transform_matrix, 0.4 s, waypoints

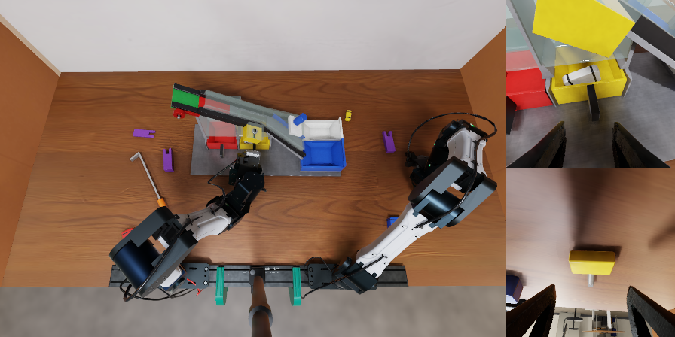R 257 -544 45, -48 -12 -87, 24 -97 0, 58. L 346 26 91, 88 -14 -46, -18 -98 -4, 38. Camera 49 9 891, 32 1 -95, 0 -100 -1
right matrix: 0.843 0.242 -0.481 0.257 0.209 -0.970 -0.123 -0.544 -0.497 0.004 -0.868 0.045; gripper: 0.058
left matrix: 0.450 -0.177 0.876 0.346 -0.115 -0.983 -0.140 0.026 0.886 -0.037 -0.462 0.091; gripper: 0.038

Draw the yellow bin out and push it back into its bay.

right matrix: 0.846 0.241 -0.475 0.258 0.206 -0.970 -0.126 -0.545 -0.492 0.008 -0.871 0.047; gripper: 0.059
left matrix: 0.381 -0.012 0.924 0.372 -0.012 -1.000 -0.008 0.015 0.924 -0.008 -0.381 0.078; gripper: 0.037
